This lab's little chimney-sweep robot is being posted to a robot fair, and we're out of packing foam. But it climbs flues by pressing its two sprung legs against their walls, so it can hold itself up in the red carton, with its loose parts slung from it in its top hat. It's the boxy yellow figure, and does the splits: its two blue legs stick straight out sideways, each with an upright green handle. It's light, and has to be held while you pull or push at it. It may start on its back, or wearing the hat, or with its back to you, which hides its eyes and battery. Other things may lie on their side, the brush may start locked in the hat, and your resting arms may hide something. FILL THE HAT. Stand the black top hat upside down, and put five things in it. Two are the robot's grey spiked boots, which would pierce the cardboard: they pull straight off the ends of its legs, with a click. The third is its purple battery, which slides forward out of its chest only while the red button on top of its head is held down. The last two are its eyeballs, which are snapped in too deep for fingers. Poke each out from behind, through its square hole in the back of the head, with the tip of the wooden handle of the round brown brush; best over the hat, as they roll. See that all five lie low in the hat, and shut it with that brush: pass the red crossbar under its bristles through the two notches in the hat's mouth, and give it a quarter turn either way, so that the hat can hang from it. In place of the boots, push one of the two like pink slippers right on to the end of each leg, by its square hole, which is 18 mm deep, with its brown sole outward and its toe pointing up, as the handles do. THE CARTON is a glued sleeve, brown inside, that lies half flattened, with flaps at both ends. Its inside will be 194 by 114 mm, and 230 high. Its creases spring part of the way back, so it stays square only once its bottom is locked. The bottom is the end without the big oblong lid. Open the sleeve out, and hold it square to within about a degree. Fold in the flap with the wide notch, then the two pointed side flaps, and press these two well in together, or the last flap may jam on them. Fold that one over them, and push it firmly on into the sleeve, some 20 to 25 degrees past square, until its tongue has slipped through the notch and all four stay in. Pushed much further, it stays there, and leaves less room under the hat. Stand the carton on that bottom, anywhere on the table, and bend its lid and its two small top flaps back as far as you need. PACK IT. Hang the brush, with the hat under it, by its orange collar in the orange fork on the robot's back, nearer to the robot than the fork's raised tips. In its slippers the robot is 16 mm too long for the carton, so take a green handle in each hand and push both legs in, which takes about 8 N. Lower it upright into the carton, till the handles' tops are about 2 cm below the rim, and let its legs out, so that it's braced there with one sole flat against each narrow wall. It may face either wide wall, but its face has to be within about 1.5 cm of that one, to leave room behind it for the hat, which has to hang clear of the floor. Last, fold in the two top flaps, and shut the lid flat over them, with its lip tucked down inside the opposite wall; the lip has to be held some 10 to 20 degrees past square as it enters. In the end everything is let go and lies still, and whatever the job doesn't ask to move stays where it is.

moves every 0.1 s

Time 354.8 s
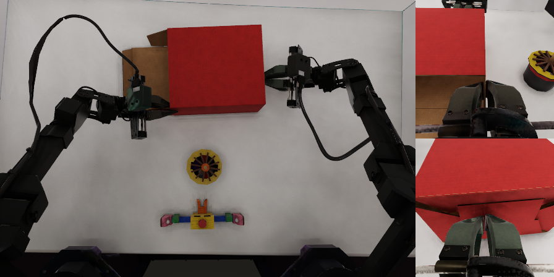C586 R537698301414550507493501400000 L485695281585552501498503600003

R465499491500493501500 L509504496501503500499
R465499490500493501500 L509503496502503500499
R466498490499494501500 L509504496502503500499
R477499493499496500500 L509504495501504500499
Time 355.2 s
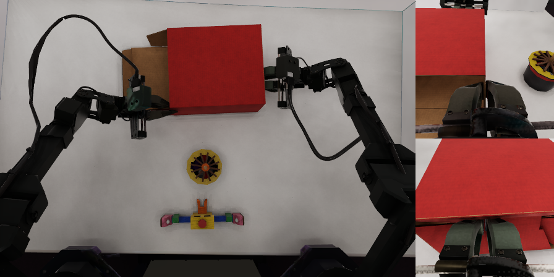C586 R531698299413550503497501400000 L485695281585552501497503600003

R486500495 L509504495501503500499
R487500496 L509504496502503500499
R487500496 L509503496502503500499
R487500495 L509504495501503500499
R487500496 L509504495501503500499
R487500496 L509504495501503501499
R488500495 L509504496501503500499
R487500495 L510503496502503500499
R487500496 L509504496502503500499
R487499495 L509504495501504501499
R487500496500497500500 L509504495501503500499
R500498498500497500500 L509504495501503500499
R513497501500496500500 L509504496502503500499
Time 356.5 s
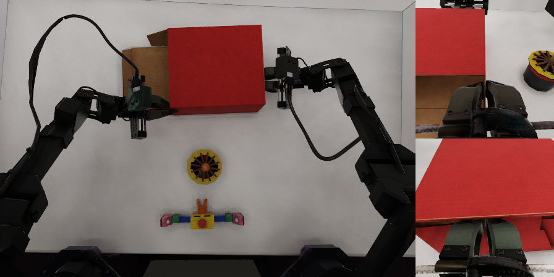C586 R531698299413550502498500400000 L485695281585552501498502600003

R525495504500496500500 L509504495501503500499
R535495508 L509504495501503500499
R539499509500499500500 L509504495501503501499
R538502509 L509504495501503501499
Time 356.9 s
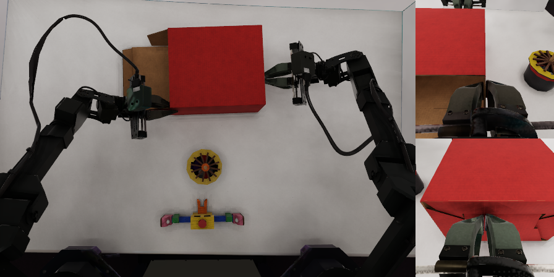C586 R539694300413549498503501400000 L485695281585552501498502600003

R533504508 L508504495501503500499
R524505506 L508503496501503500499
R521505506 L509503495501503500499
R520506505498501499500 L508504495501503500499
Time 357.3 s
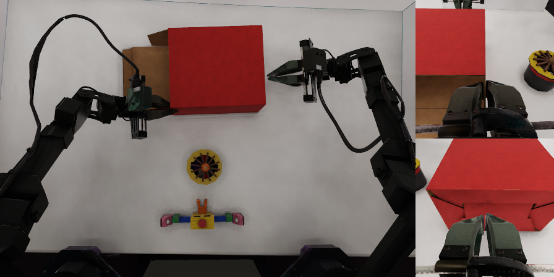C586 R545694301413549497504501400000 L485695281585552501498502600003

R521506505 L509503496501503500499
R522506505 L508504495501503500499
R521505506 L508504495501503500499
R520506505 L508504495501503500499
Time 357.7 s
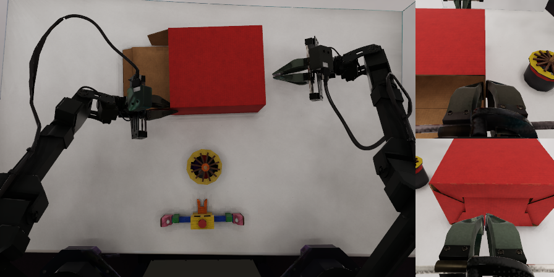C586 R548693302413549496505501400000 L485695281585552501498502600003

R519505505 L508504495501503500499
R518506505 L508504495501503500499
R515506504 L508504495501503500499
R513507503 L508504495501503500499
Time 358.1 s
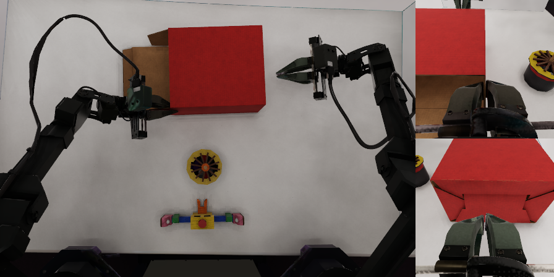C586 R550693302413549496505501400000 L485695281585552501498502600003

R512507503 L508504495501503500499
R512507503 L508504495501503500499
R509504502 L508504495501503500499
R507504502 L508504495501503500499
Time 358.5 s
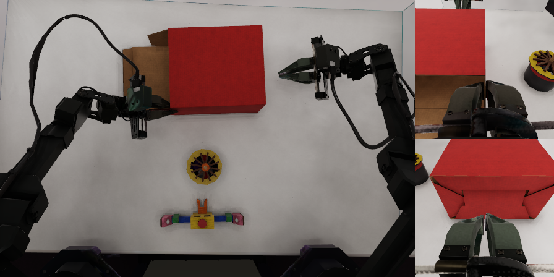C586 R552694303413550497504500400000 L485695281585552501498502600003

R507503502 L508504495501503500499
R506503502 L508504495501503500499
R506504501 L508504495501503500499
R506503502 L508504495501503500499
R506504502 L508503496501503500499
R506504502 L508504495501503500499
R506503502 L508504495501503500499
R506504501 L508504495501503500499
R506504502 L508504495501503500499
R506504502 L508504495501503500499
R506503502 L508504495501503500499
R506504501 L508504495501503500499
R505504501 L508504495501503500499
R506504502 L508504495501503500499
R507504502 L508504495501503500499
R505504501 L508504495501503500499
R506504502 L508504495501503500499
R506504502 L508504495501503500499
R506504501 L508504495501503500499
R512496499500508501500 L508489495501503500499
R519487498501516503500 L508475495502503500499
R526479497502522503500 L508467497507502501499
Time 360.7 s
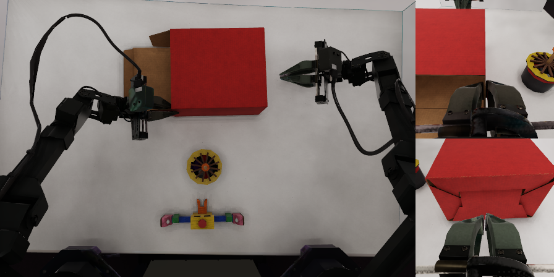C586 R553693301412548505494499400000 L486693280585553500499503600003

R529474498503524503500 L505463500513501501499
R526477497503524502500 L502468504519499501499
R523479495503523502500 L502472505523499502499
R521479494503523500500 L502476505524498503499
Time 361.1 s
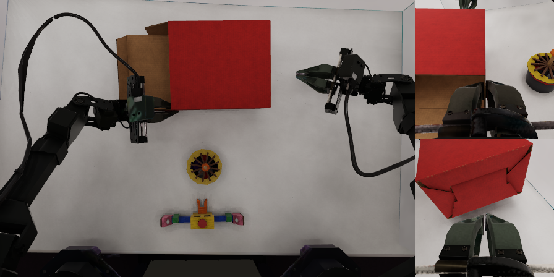C586 R560685299416545530467501406000 L486686280582556511499483599003

R522480493503523499500 L502477505523498504499
R522478492504524498500 L501477506522498505499
R521479491503523497500 L502477505522499505499
R520479490503523496500 L501476505522499506499
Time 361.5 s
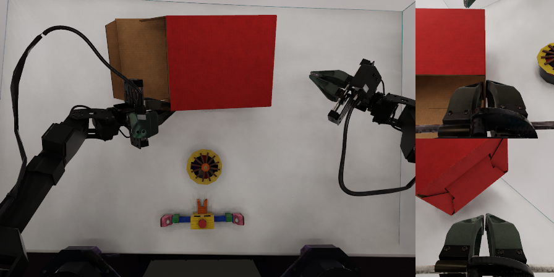C586 R565677297429545553443506418000 L485681281578557526500458591003

R520478489504523496500 L500477504522499507499
R518478487504523495500 L500477504521499508499
R517477485504523494500 L499478504521500509499
R515476484504522494500 L499478504520500510499
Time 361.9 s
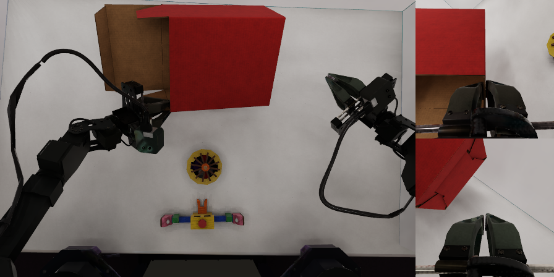C586 R570667292449545573424516437000 L484675282571558540506438578003

R511474483504521494500 L498479503519500510499
R507474481503521494500 L498479503519500510499
R505473480503521494500 L498478503518500511499
R501472480503519495500 L498479503517500512499
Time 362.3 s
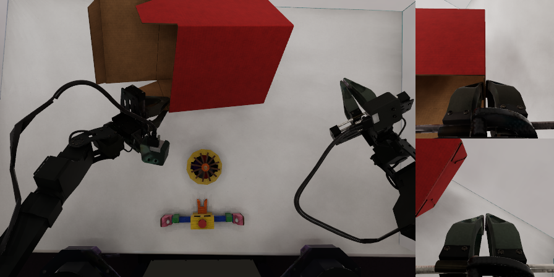C586 R572655286473543586412526459000 L483670283562558552518424563003

R500474479502518497500 L498479503517500513499
R496475479500516499500 L498479502516500513499
R493477480499515501500 L498480501516500513499
R487480482497513503500 L498479501515500514499
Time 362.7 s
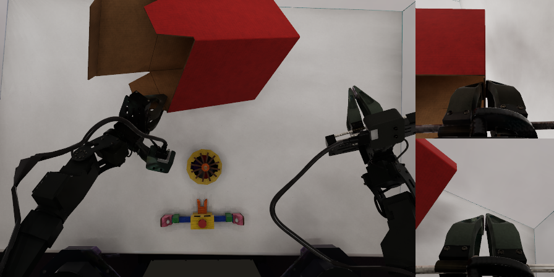C586 R569642279490540591407528477000 L481665284552557563534418546003

R483482482494511505500 L498481500513500515499
R485487488495509505500 L497481501512501515499
R487493493493505504500 L498486501508501510499
R493498499493501503500 L499492501503500504499
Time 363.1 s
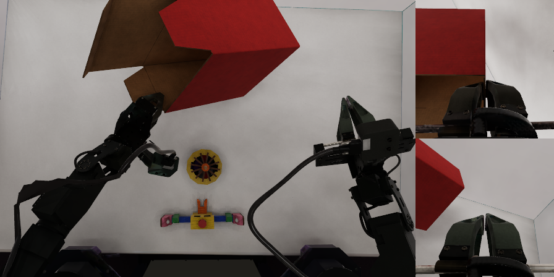C586 R562637274495544590404524483000 L479661284543558569548420537003

R485493498492502507500 L499489501505500507499
R475489498489503511500 L499486500508501513499
R465488497486501511500 L499482500510503517499
R461493499483499510500 L499482500509504519499
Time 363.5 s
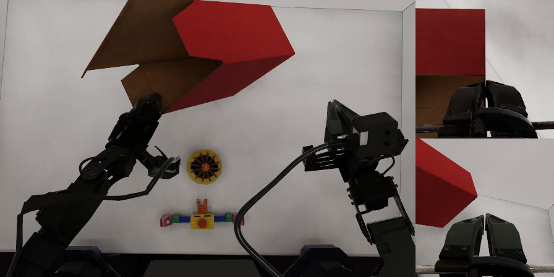C586 R553632271491554584402509483000 L478659283535559573562427529003

R463497502482497508500 L497482501507503518499
R475501505487498504500 L499484501504501511499
R488503506493499501500 L501484501502500509499
R497503506497500499500 L500483501502501513499
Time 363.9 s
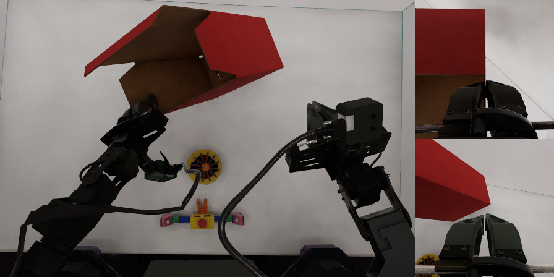C586 R545630271485563576402500480000 L475657282524562575577441525003

R500504507 L501483501501504516499
R500505506 L501483500500504517499
R500504507 L501485499499505517499
R500504507 L501487498497506517499
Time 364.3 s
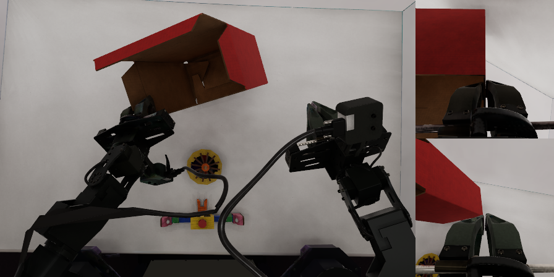C586 R545630271485564576402500480000 L474655281513569572590462520003

R500504507 L502488498496507517499
R500504506 L501491498494507516499
R500504506 L502494497492508515499
R500504505 L503499497490508515499
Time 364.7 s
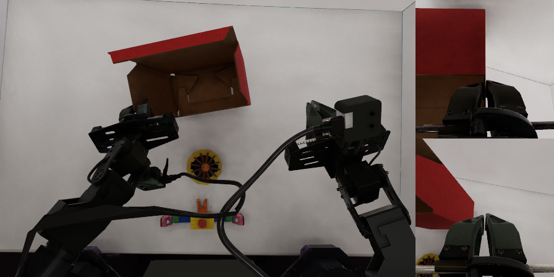C586 R545631271485564575402500480000 L472653279504576564598483514003

R500502505 L505501496489510514499
R500502505 L505503496488510513499
R501502504 L505503498492507508499
R501503504 L505503500496504504499
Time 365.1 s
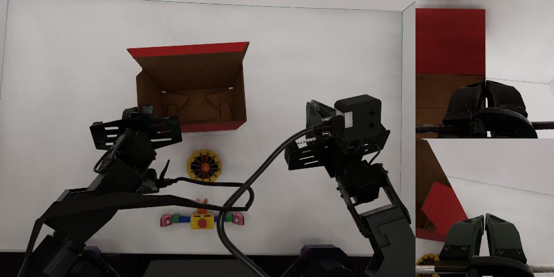C586 R545631271485564575402500480000 L472655276498584554600498507003

R501503504 L506503502498503502499
R501502504 L505504503498503502499
R501502504 L506504503499504502499
R501503504 L505505503499504502499
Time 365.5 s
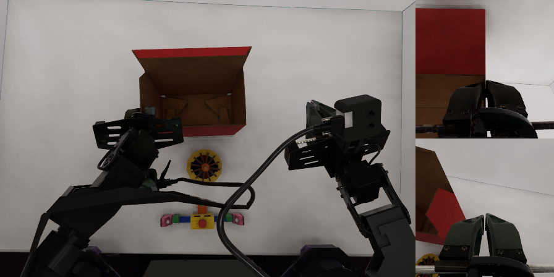C586 R545631271485564575402500480000 L472657276497586551600501505003

R501504504 L505502503
R501503504 L504500503
R501503504 L505499503
R501503504 L504499503
R501503504 L504499503
R501503504 L504499503
R501502504 L504499504
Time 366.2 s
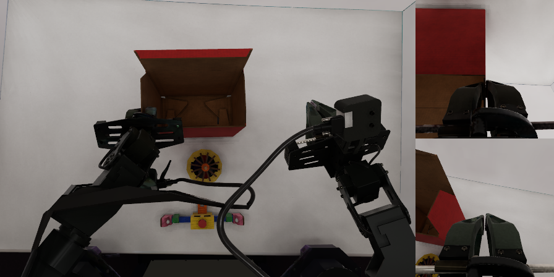C586 R545631271485564575402500480000 L472658276497586551600502504003

R501503504 L504499503
R501503504 L504498503
R501503504 L504498503
R501503504 L504498503
R501503504 L504497503
R501503504 L503498502
R501503504 L502498502
R501504504 L503498502
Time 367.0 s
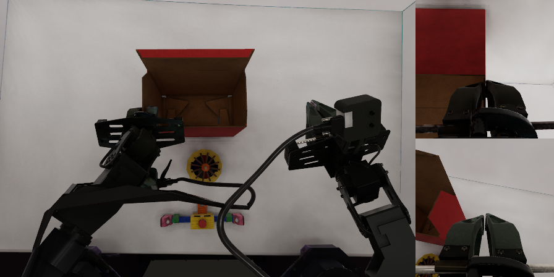C586 R545631271485564575402500480000 L473658276497586551600502503003

R501503504 L502499502
R501504504
R501503504
R501502504
R501503504
R501502504
R501503504
R501502504
R501503504
R501503504
R501502504
R501502504
R501503504 L500502500
R501503504 L499506500
R501503504 L499506500
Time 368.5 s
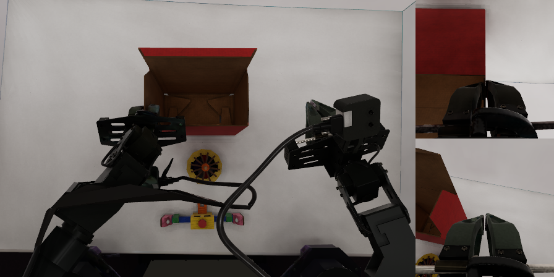C586 R545631272485564575402500480000 L473658277498585552600501502003

R501501503 L498507499
R501501502 L498511498
R501501502 L497511497
R501501502 L497511497
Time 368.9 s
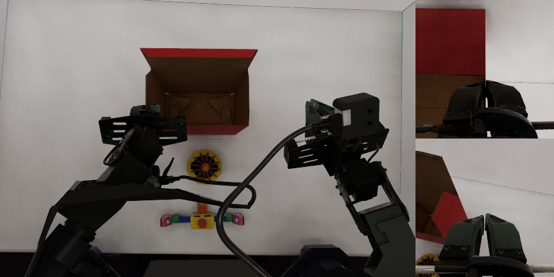C586 R545631272485564575402501480000 L474659277498585552600501501003

R501501502 L497512497
L497511497
L496512496
L497514495
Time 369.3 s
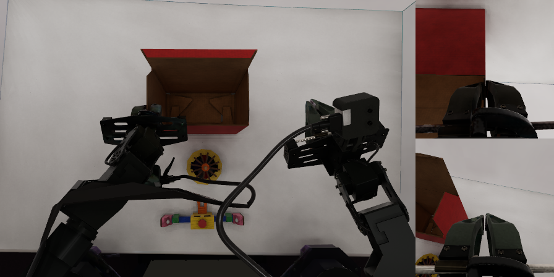C586 R545631272485565575402501480000 L474661278499585553600501501003

R501501501 L496514496
L500500500500500500499
L500500500
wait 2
R487501505501501500500
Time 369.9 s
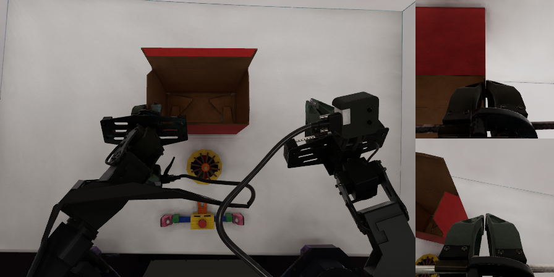C586 R545632272486565575402501481000 L474661278499584554600501501003

R473502510503501501500
R459501512504500501500
R456501512505499500500
R457501512505499500500
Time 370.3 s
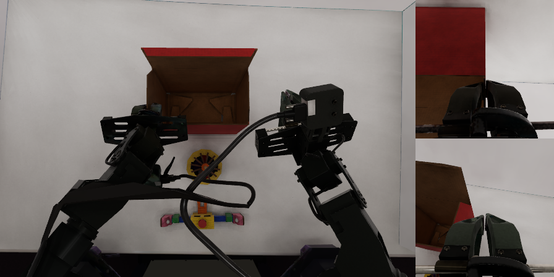C586 R533633277487561578401500484000 L474661278499584554600501501003

R458500512505499500500
R459501514505500500500
R460502516505500499500
R470502512504500499500
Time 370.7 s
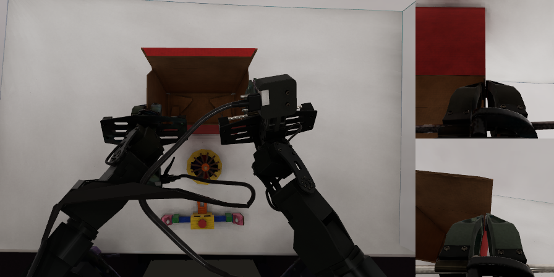C586 R519634282488557581401500485000 L474661278499584554600501501003

R477504517
R479505523
R486504529
R491499531
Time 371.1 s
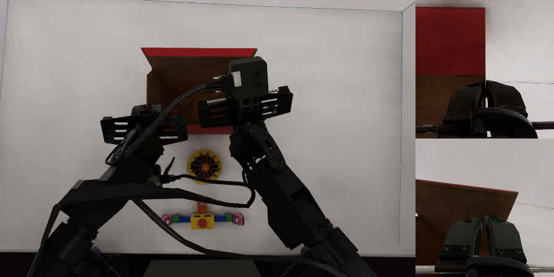C586 R512637291488557581401502484000 L474661278499584554600501501003

R498497531
R502499529
R502499523
R502498514
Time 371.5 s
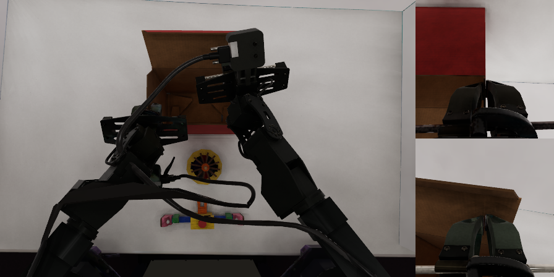C586 R512638300488557581401501484000 L474661278499584554600501501003

R501498510
R502499510
R502499510
R501499509
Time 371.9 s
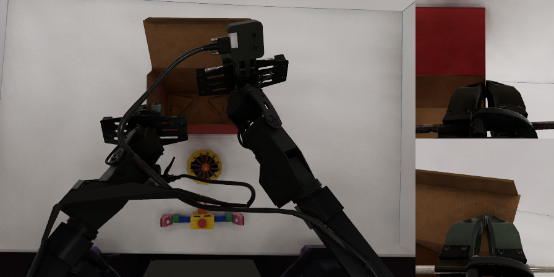C586 R512640303488557581401501484000 L474661278499584554600501501003

R502498508
R502498508
R502498507
R502496506
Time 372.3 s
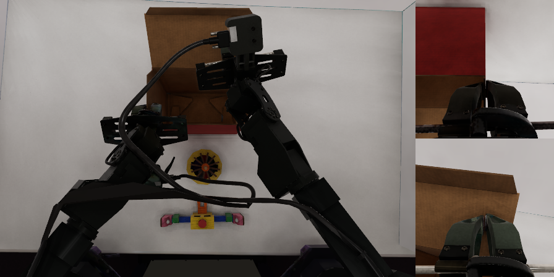C586 R512641306488557581401501484000 L474661278499584554600501501003

R502496503
R502494501
R501493501
R502493501
